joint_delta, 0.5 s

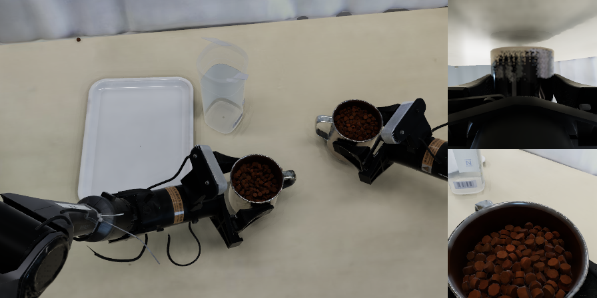R joints -21 129 -55 -76 -60 22, 440 -263 53, 63 66 -41, 72 -69 0, 79. L joints -32 131 -60 49 -52 -18, 346 -81 62, 29 -89 -35, 95 30 4, 79. Camera 6 -8 836, 47 -4 -88, -9 -100 -1

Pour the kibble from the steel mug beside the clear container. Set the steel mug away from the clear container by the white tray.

R520454503475497547459 L524375478581569496459
